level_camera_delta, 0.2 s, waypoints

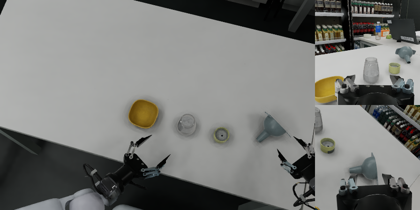R 395 1174 260, -23 62 74, 77 -35 54, 61. L 7 1183 258, 71 26 66, 68 0 -73, 82. Camera 1272, 0 95 31, 100 0 0

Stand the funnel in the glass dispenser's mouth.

R538507497494495489501 L500498501500500500501
